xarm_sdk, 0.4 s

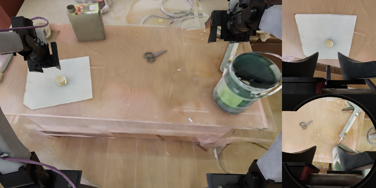R 502 -283 257, 65 4 -76, 3 -100 -3, 82. L 454 418 131, 47 11 -88, 24 -97 0, 72. Camera -28 3 759, 49 2 -87, 2 -100 -1
right.set_servo_cartesian([501.8, -282.6, 257.5, -177.6, -40.4, 0.0])
right.set_gripper_position(801)
left.set_servo_cartesian([454.5, 418.2, 131.4, -179.9, -28.7, 13.6])
left.set_gripper_position(704)

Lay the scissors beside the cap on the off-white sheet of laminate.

right.set_servo_cartesian([566.6, -189.8, 176.4, -175.0, -48.8, 10.0])
right.set_gripper_position(794)
left.set_servo_cartesian([454.7, 418.2, 131.5, -179.9, -28.8, 13.6])
left.set_gripper_position(708)
